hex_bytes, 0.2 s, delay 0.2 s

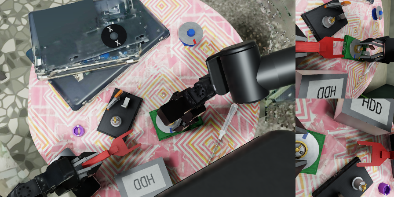R 69 847 121, -39 88 -28, -56 1 83, 45. L -148 815 2, 66 65 38, 50 0 -86, 20. Camera 910, 0 98 21, 100 0 0

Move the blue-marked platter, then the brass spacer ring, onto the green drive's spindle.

8197F37D07A870D95F9E0800800800800800800EB2
